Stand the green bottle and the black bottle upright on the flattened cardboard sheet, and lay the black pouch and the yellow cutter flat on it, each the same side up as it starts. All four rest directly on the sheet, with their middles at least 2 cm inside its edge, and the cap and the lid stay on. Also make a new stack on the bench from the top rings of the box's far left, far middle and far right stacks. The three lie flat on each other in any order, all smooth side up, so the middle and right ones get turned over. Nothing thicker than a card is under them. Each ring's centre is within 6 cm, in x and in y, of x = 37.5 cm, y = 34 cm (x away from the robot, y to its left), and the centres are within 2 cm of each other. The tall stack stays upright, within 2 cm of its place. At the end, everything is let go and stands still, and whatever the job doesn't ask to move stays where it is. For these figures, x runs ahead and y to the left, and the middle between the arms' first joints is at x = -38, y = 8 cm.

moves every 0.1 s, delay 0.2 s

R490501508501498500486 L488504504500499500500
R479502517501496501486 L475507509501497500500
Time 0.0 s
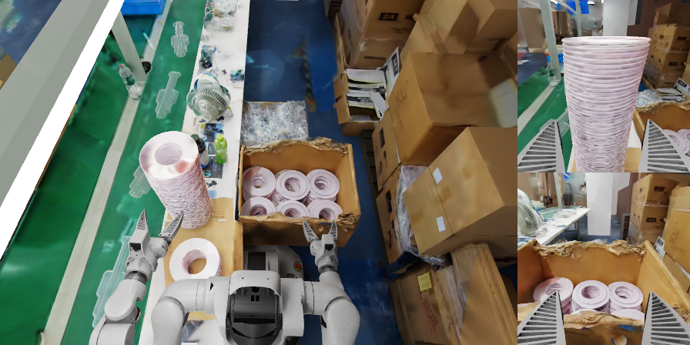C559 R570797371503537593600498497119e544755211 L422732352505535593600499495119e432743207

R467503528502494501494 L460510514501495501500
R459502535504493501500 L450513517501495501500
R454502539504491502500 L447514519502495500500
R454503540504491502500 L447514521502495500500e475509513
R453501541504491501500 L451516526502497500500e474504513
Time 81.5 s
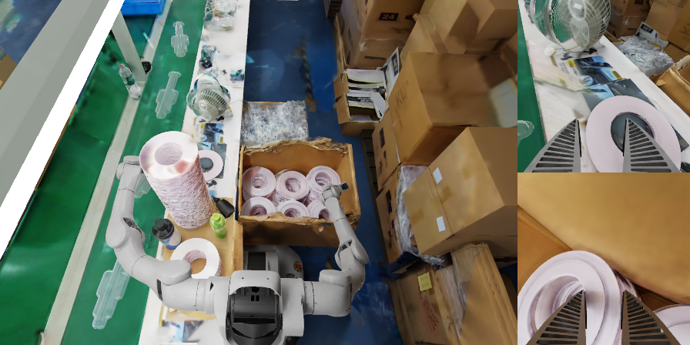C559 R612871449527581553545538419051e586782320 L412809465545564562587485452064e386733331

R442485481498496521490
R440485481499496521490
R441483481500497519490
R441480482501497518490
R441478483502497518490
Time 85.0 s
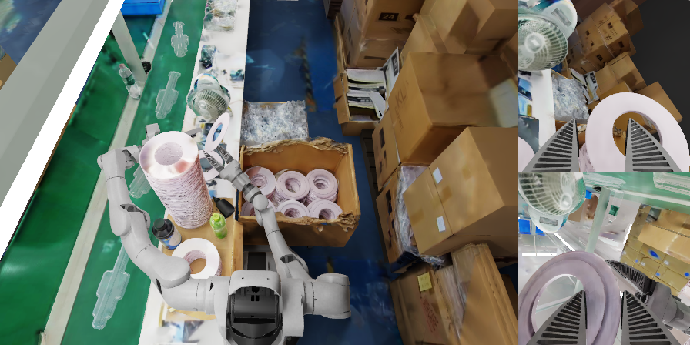C559 R447767447431470566428529438050e528784310 L434762464578524559548417470071e390725338

R498498499 L501497501
R498499499 L501498501
R498499500 L502499500
R498499500 L502499500
R498499499 L502498501
R498499499 L501497501
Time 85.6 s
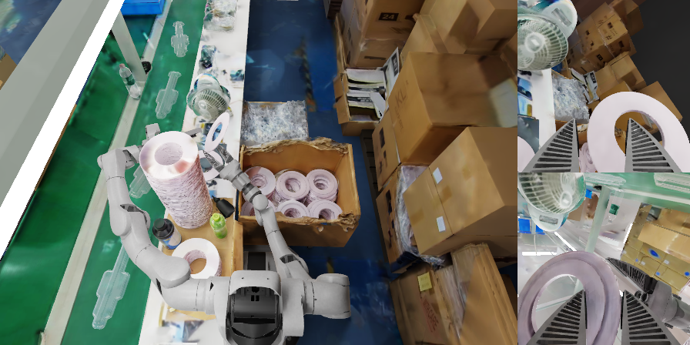C559 R447767447431470566428530438050e527784310 L434762464578524558548417470071e390725338

L501497501
L501498501
L502498500
L502499500
L502498500
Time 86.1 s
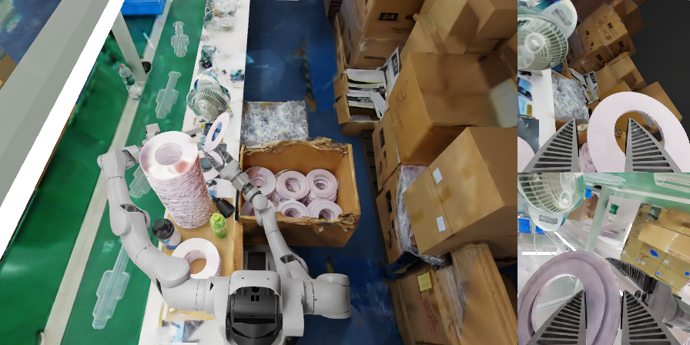C559 R447767447431470566428530438050e527784310 L434762464578524559548417470071e390725338

L501498501
L501497501
L501498501
L502498500
L502499500
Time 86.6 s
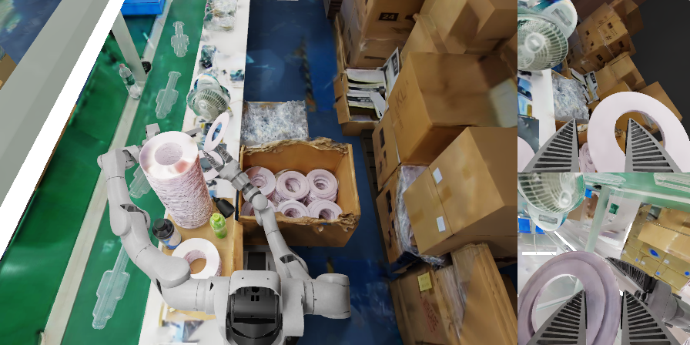C559 R447766447431470566428529438050e527784310 L434762464578524559548417470071e390725338

L502498500
L501498501
L501497501
L501498500
L502498500
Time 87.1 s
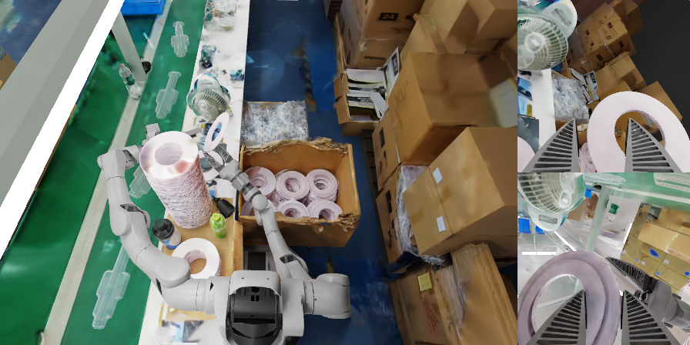C559 R447766447431470566428530438050e527784310 L434762464578524559548417470071e390725338

L502498501
L501498501
L501498500
L502499500
L502498500
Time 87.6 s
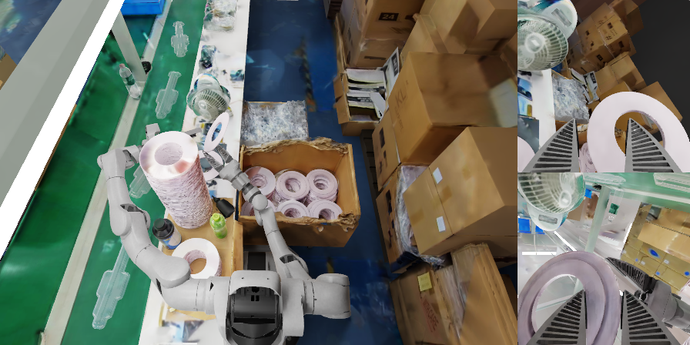C559 R447766447431470566428530438050e527784310 L434762464578524559548417470071e390725338

L502498501
L501497501
L501498500
L502498500
L502498500
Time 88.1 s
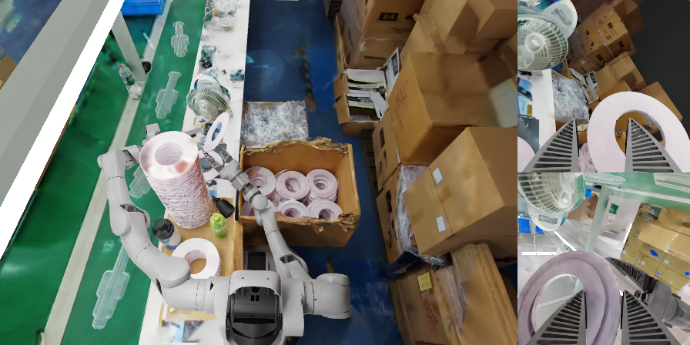C559 R447766447431470566428530438050e527784310 L434762464578524559548417470071e390725338

L501497501
L501498501
L501498500
L502499500
L502499500
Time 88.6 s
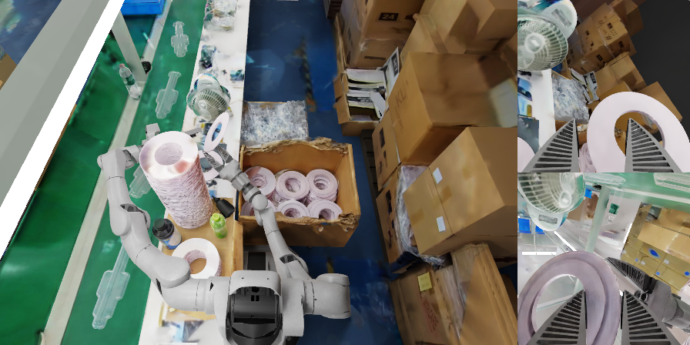C559 R446766447431470566428530438050e527784310 L434762464578523559548417470071e390725338

L502498500
L501497501
L501498500
hold
L502499500
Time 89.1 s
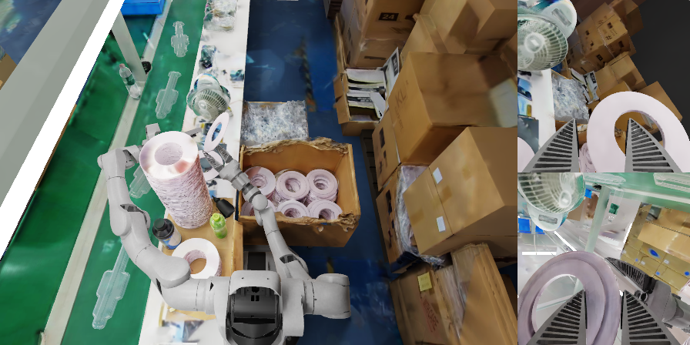C559 R446766447431470566428530438050e527784310 L434762464578524558548417470071e390725338

L501498501
L501497501
L501497500
L502498500
L502498500
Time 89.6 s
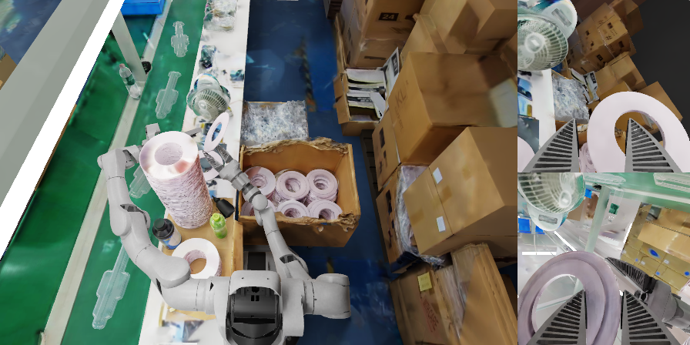C559 R446766447431470566428530438050e527784310 L434762464578524559548417470071e390725338

L501498500
L501498500
L505500502
L510502504501499499500
L518505507502497498500
L523514507501497498500
L525521504e501523494
L524517502501500499500
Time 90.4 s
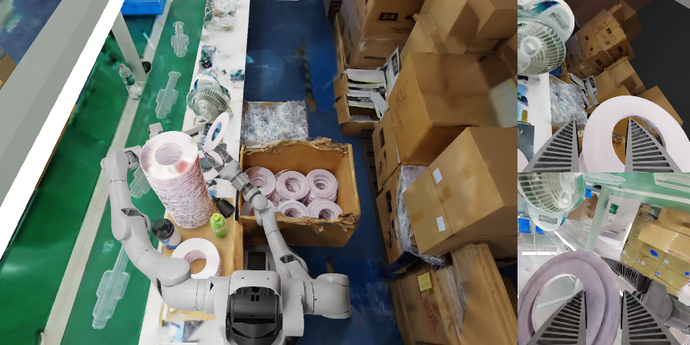C559 R446766447431470566428530438050e527784310 L438762466576521562548417470071e389730336

L517510501
L513510499
L508503500500500499493
L504499500500500499493
L502498500500500499485
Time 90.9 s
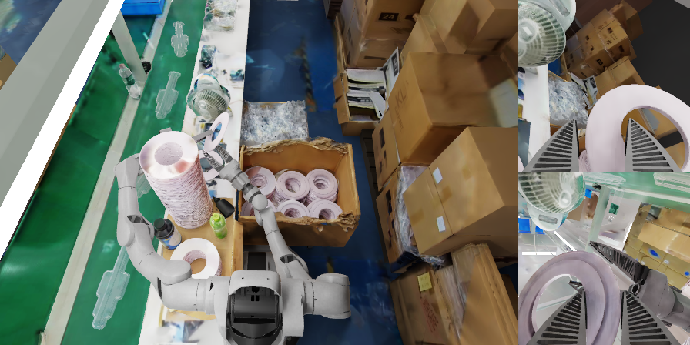C559 R446766447431470566428530438050e527784310 L446769467575521562548417470069e390739334

L502498500500500500485
L502497500500500500485
L502498500500500499485
L502498500500500499493
L502498500500500499493
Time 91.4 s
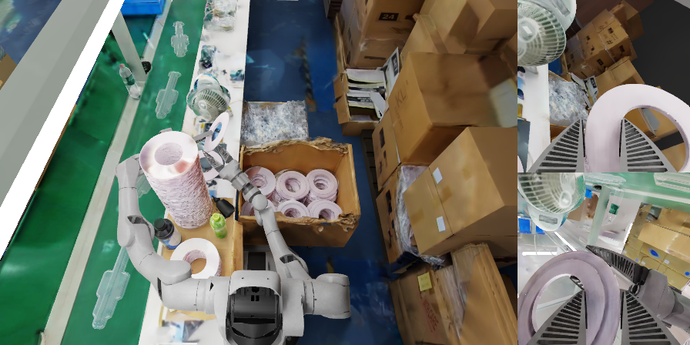C559 R447767447431470566427529438050e527784310 L446769467575521563548417470053e390739334

L502498500501501499493
L502498500
L502498500
L503498500
L503498500
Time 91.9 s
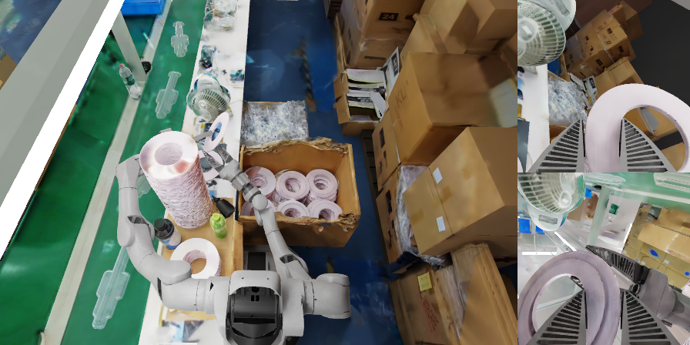C559 R446767447431470566428530438050e527784310 L446769467575520563547417470053e390739334

L502499500
L502499500
L502498500
L503498500
L503498500
R500500500500500500517 L502499500
R500500500500500500517 L502499500
R500500500500500500512 L502498500
L502498500
L502498500
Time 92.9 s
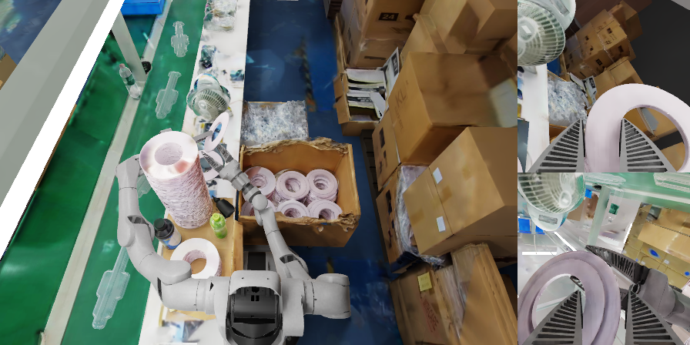C559 R446767447431470566428530438064e527784310 L446769467575520562547417470052e390739334

L502499501
L502499501
R510507499500500500507 L501498500
R519515498500500500507 L501498500
R529521496 L501498500
R531523492500500499500
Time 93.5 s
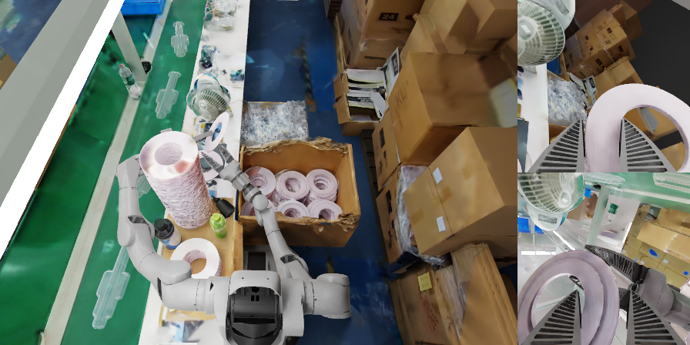C559 R448767446431469565428530438069e529785310 L447769467576520562547417470052e390739334

R535522497502500492500 L496507504499500505490
R538521503503501485500 L491515509499500509490
R541521511503502479500 L483523513500501515490
R541522514504502475500e524505505 L477528517500502519490
R541519516505501474500e522502509 L474526515503503520490
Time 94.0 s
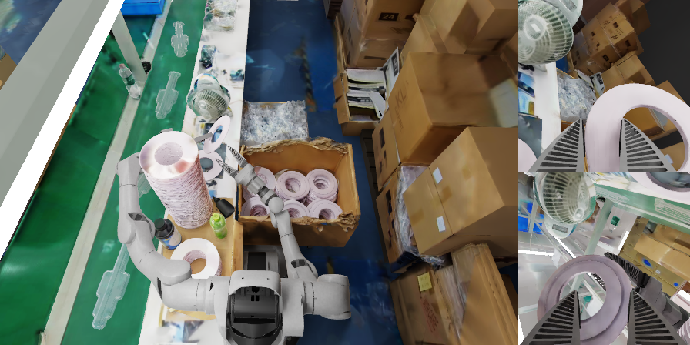C559 R464776445427478564433542439070e538790308 L444777469573529561555422471052e391736336

R537514515504501476500 L473523512506503521490
R536515516505501475500 L472529506506504522490
R536517516505501475500 L471532501506504522490
R535521513505501475500 L471533500507505521490
R532524510505500475500 L470541496506505522490
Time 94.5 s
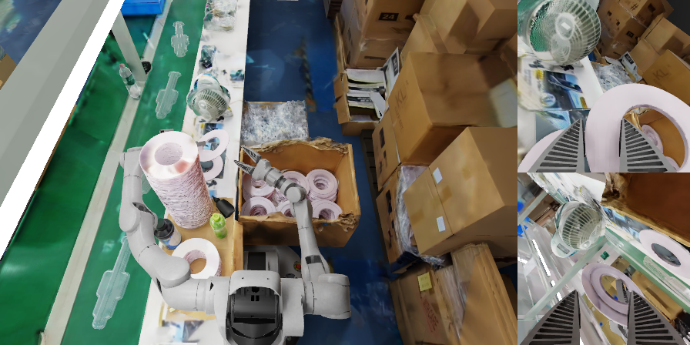C559 R482786452424508564459572443070e551791312 L430795473561552560579451463052e395729343

R530528507504499475500 L474542496506504519490
R529530506504499475500 L477543497505504517490
R526535503504499475500 L486539497502502510490
R525538500504499475500 L495528499501501503490
R522542497503498475500e523497501 L499521499
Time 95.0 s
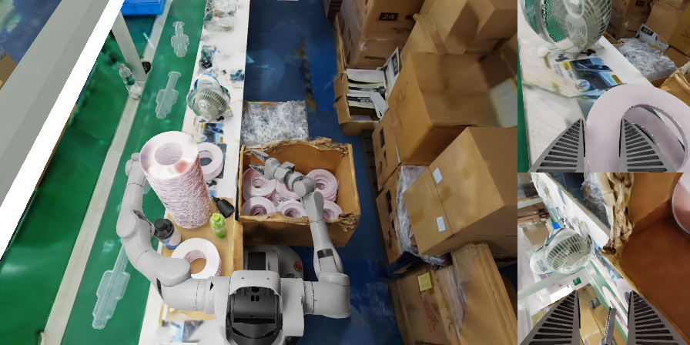C559 R497801455433536565497586449070e563789317 L417815472546564562587484453052e393733340

R520544496503497475500e522497501 L502514500
R524545497503498475500 L502508500
R521546495503498475500 L502505499
R518546495502497475500 L501503499500500500514
R519545496502497476500 L501502500500500500514
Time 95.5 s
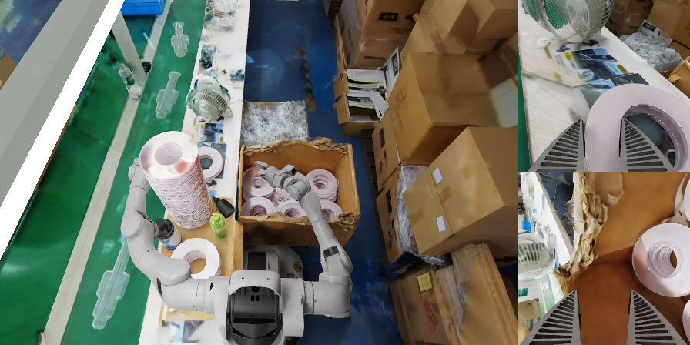C559 R506825452452560564539580454070e571788317 L416822472545564562587485453052e395736341

R521544499503498476500 L501500501500500500510
R521544500503498476500
R521540505503499476500 L500489501
R520537508504499476500 L500478500
R516530510504499480500 L494468495
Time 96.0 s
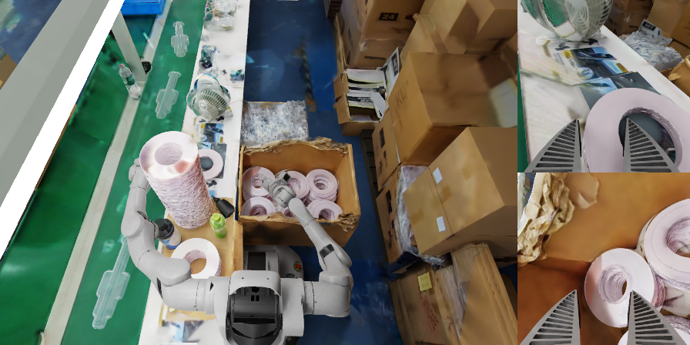C559 R515849449480574565574555460070e570788317 L417823472545564562587485452064e394736340

R515526510503499483500 L489465489
R510517509502499488500 L477473481501498501500e478497470
R505510506501500492500 L469482475501496502500e477500465
R502503504501500497500 L456499467500494503500
L448501465502492503500
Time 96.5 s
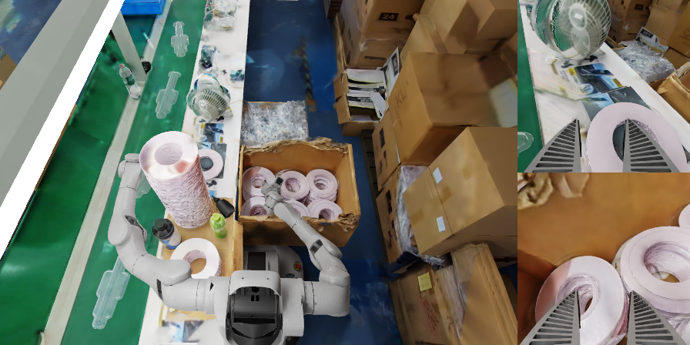C559 R523863452503574567588530464070e563787321 L412806468544562564587486453064e386732331

R501499502 L449503469502492504500
R501499502e495502498 L456508471501494504500
Re495502497 L469506481501496503500
R497504496 L478505487500497502500e497504484
R498504497 L491501494e499507491
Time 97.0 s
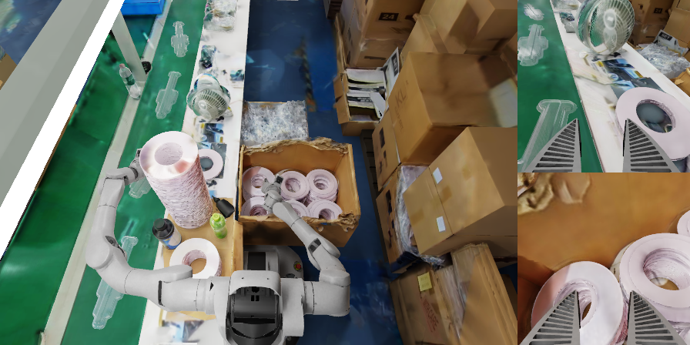C559 R524863454504573568589529464071e561787322 L390805455534561571593492463064e378730314

R499502499 L501511493
L503507497
L501502499
hold
hold
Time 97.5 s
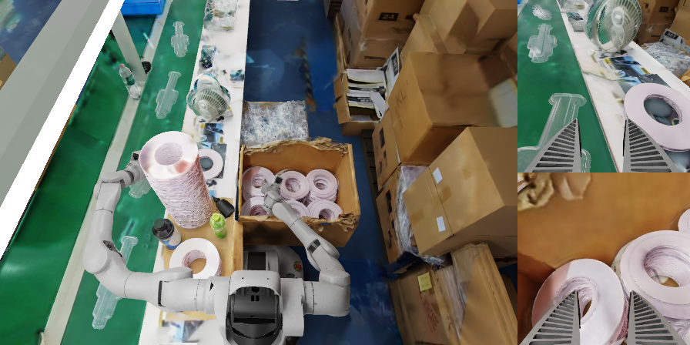C559 R523863453504573568589529464071e560787322 L386805453531562572594493465064e377730310

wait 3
R501509503500502500495
R501517507499504500495
R499521511499506500500
R498523513500506501500
R497519509500503501500
R498514506
R499509505
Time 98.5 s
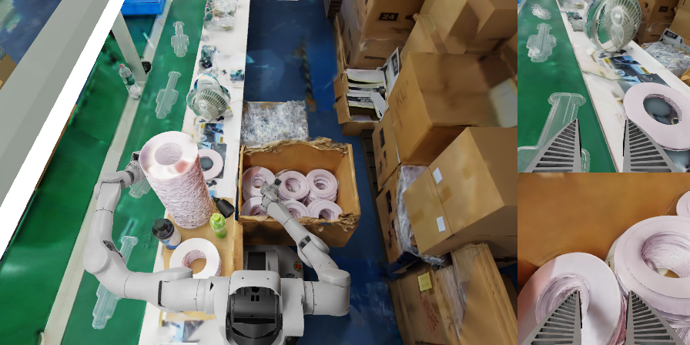C559 R524875456508575566586528457066e550784325 L386805453532562572593493465064e377731310

R500506504
R500501503501501500493
R500498503501501500493
R500496503501500500486
R501496503501500500486
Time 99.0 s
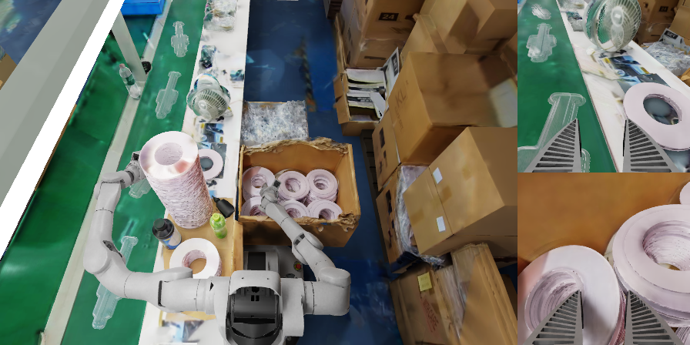C559 R523880456508575565586528457060e545782327 L386805453532562572593493465064e377731310

R502498502501501499486e496499500
R502500501500501499486e496499500
R501501500500500500493
R502500500500500500493
R502500499500500500493
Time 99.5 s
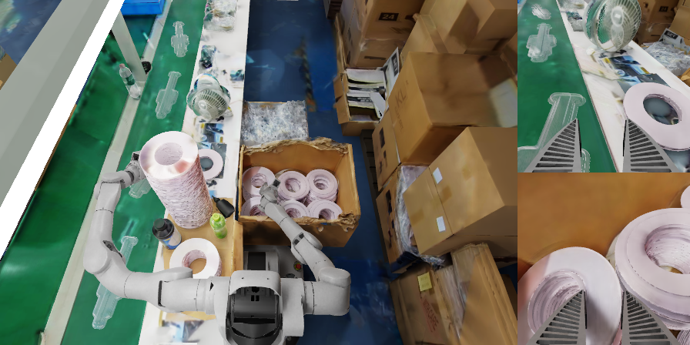C559 R523879458508575566586529457051e544781327 L386805453532562572593493465064e377731310

hold
R502502499
R502502499
R502502499
R501501498
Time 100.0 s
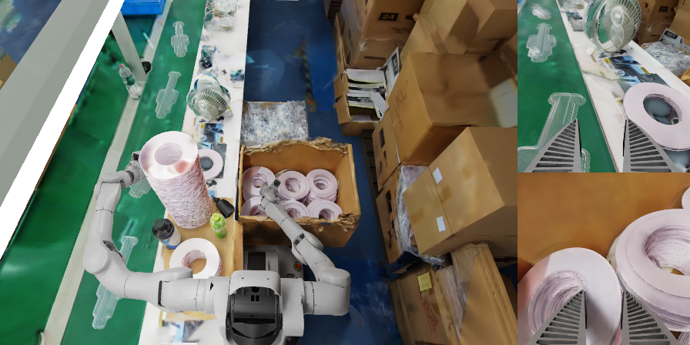C559 R523879458508574567586529457051e545782327 L386805453532562572593493465064e377731310

R501501498
R501501499
R502502499
R502501499
R501492499
R501484499
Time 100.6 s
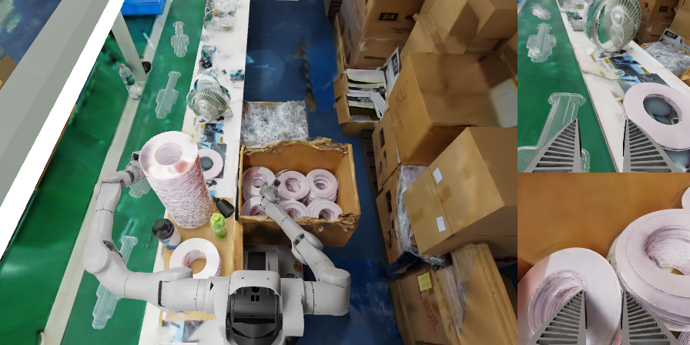C559 R523879458508574567586529457051e545782327 L386805453532562572593493465064e377731310

R503475498
R506469497499500500486
R513476493498497501486
R500500500500500500486
R500500500500500500486
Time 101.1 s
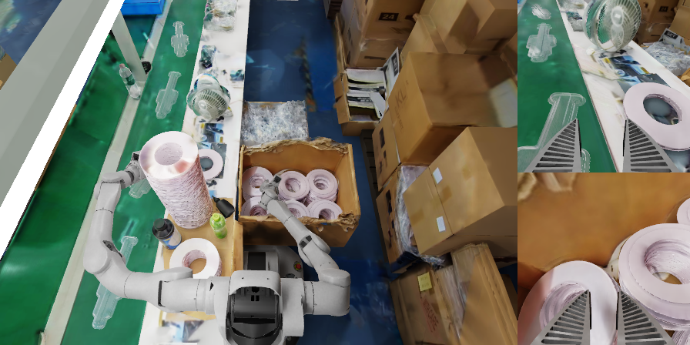C559 R523868457507575566586529458034e552784325 L386805453532562572593493465064e377731310

R493491500500499502486
R503494501500500500489
R502502498499500500491
R501501499500500500494
hold
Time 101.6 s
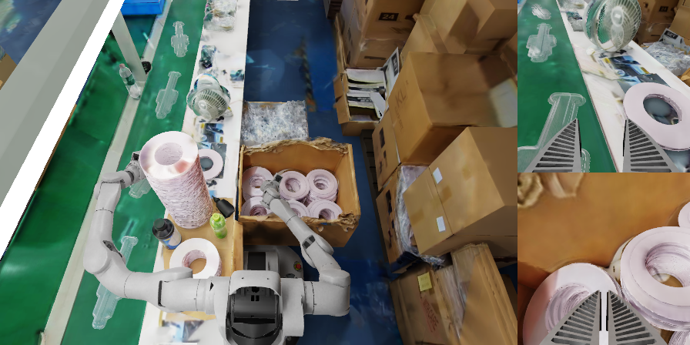C559 R523866457506575566586530459005e555785325 L386805453532562572593493465064e377731310

hold
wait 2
R501500503501496497540
R501501506501492494540
R502502511502487489540
R503502514503483486533
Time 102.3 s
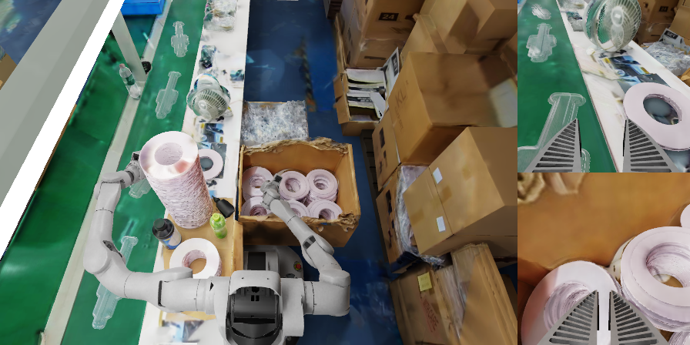C559 R523867457505575566588528462025e555785325 L386805453532562572593493465064e377731310

R504504515503484486522
R505506515503485486509
R502511512502489490500
R500514510501493494500
R499512507501497497500
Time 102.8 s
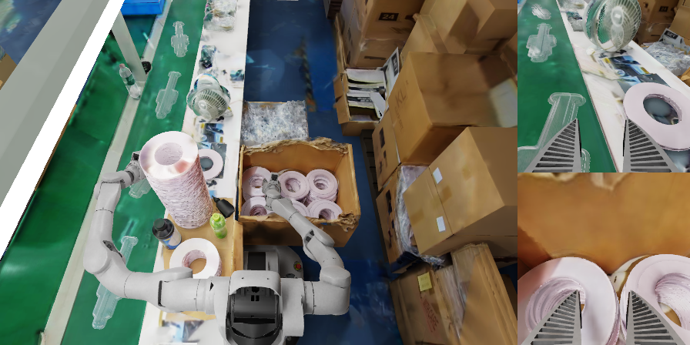C559 R524871462503571571599507489067e556781329 L386805453532562572593493465064e377731310

R499507505
R498504503
R498504502
R499505500
R500507499
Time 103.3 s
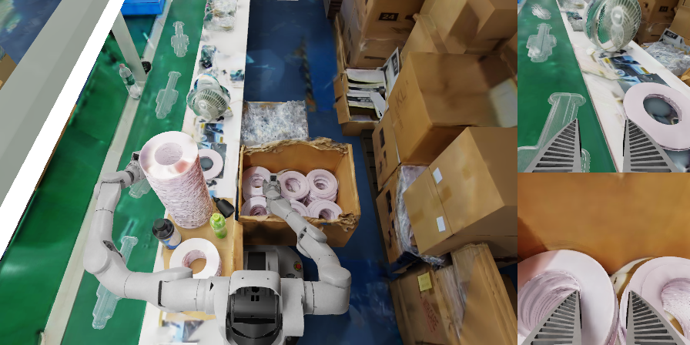C559 R524876465503570572600503493067e550779332 L386805453532562572593493465064e377731310

R500505499
R499499501
hold
hold
hold
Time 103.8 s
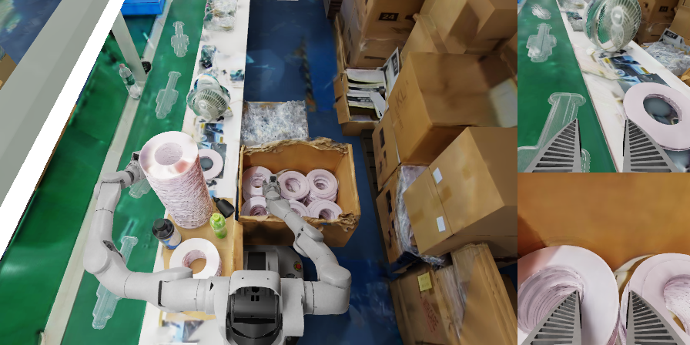C559 R524878465503570571600503493067e547778332 L386805453532562572593493465064e377731310

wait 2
R502498502
R503497504501501500500
R503497505502501500500
R502496506
R499497504
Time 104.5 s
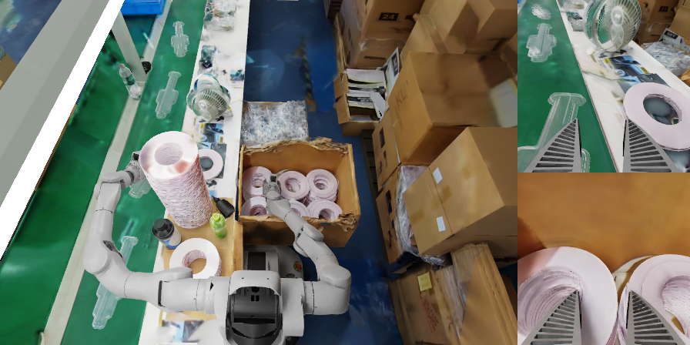C559 R525878465503570572600503493067e547778332 L386805453532562572593493465064e377731310

R498497503
R497498502
R497498502
R497498502
R497497502
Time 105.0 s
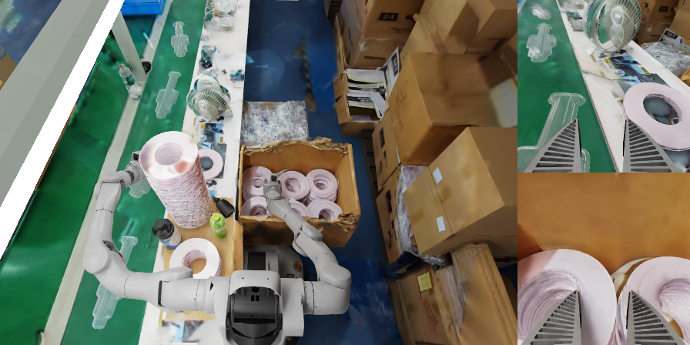C559 R526878466504569572600502492067e546778333 L386805453532562572593493465064e377731310

R498498502
R499498501
R499498501
hold
hold
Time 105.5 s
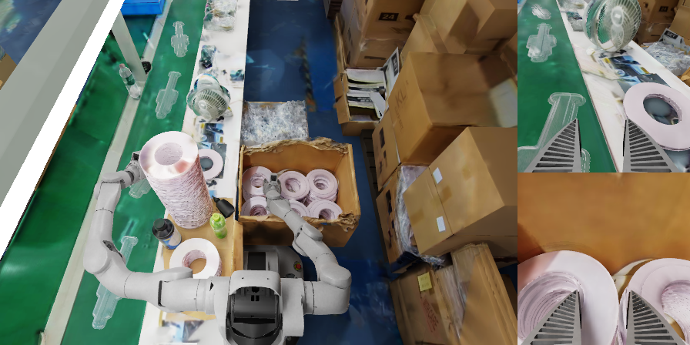C559 R525877467503569573600503493067e546777333 L386805453532562572593493465064e377731310

hold
R500502500
R500503500
R497499501501500501492
R497499501501500501492
R499499501501500500484
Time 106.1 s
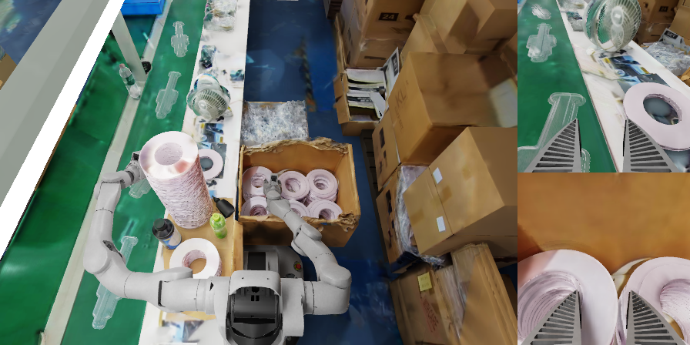C559 R525878466504569573600503492065e545777333 L386805453532562572593493465064e377731310

R499500500500500500484
R498499500500500500484
R498499500500500501484
R498499500500500501484
R500501499500500500492
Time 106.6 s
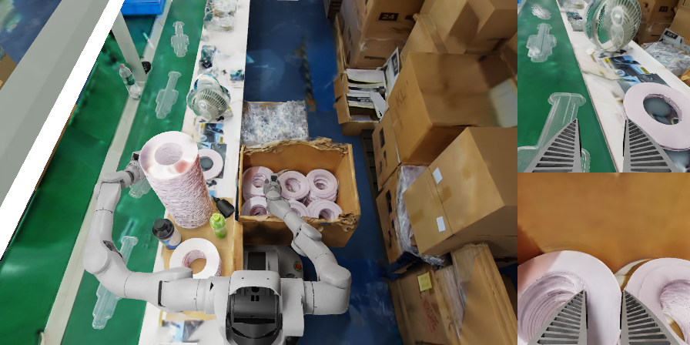C559 R525877467504568573600503492048e545777333 L386805453532562572593493465064e377731310

R500501499500500500492
R499501500500500500492
R500501500
hold
hold
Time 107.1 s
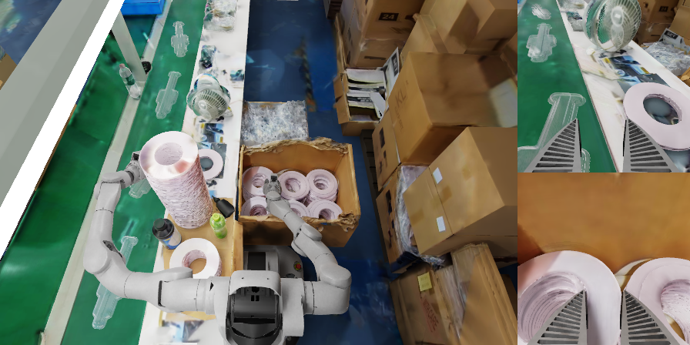C559 R526877467504568573600503492048e545777332 L386805453532562572593493465064e377731310

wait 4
R499498500
R500497499
R503497497
R505496496
R504498497
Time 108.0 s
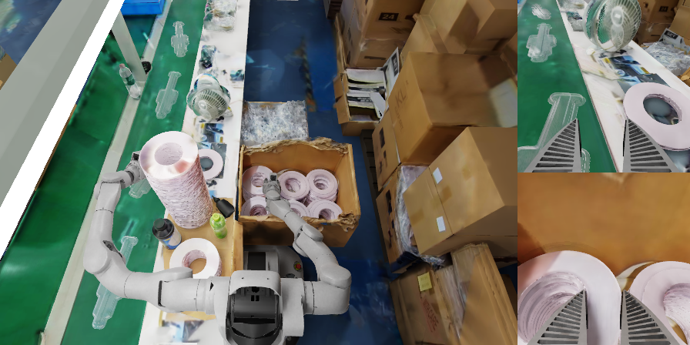C559 R524876467503567574600503493048e547778332 L386805453532562572593493465064e377731310

R504501498
R503502499
R503502499
R502501499
hold
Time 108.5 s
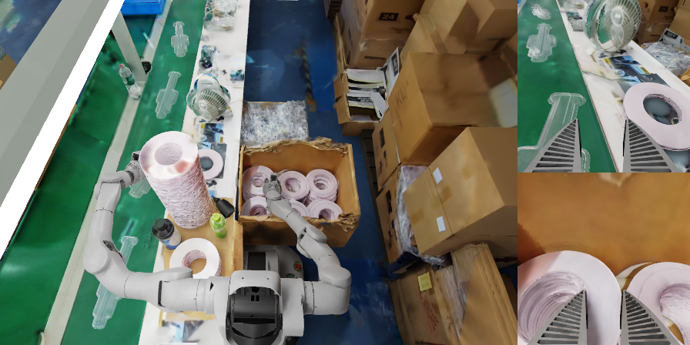C559 R525875466503568574600503493048e550779331 L386805453532562572593493465064e377731310

hold
R502501499
R502501499
R502501499
R501501499
R501501500
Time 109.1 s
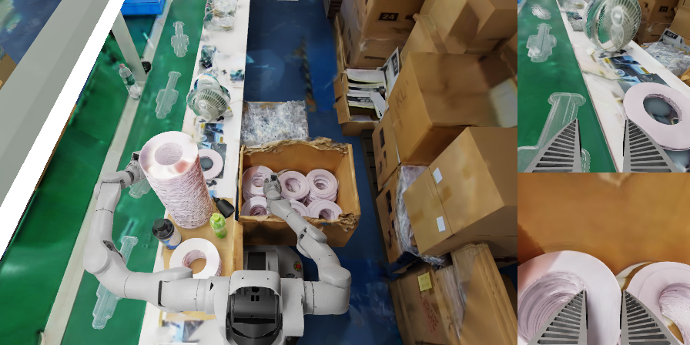C559 R525875466503568573600503493048e550779331 L386805453532562572593493465064e377731310

hold
hold
R498499500
R498499500
hold
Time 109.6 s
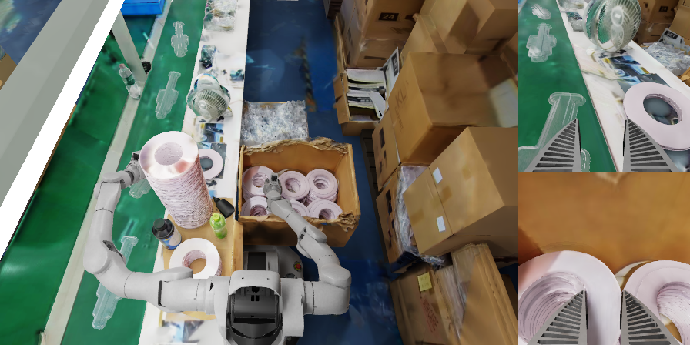C559 R526875466504568573600503492048e551779331 L386805453532562572593493465064e377731310

hold
hold
R502496499
R504491498
R508483495
R511478493499499500490
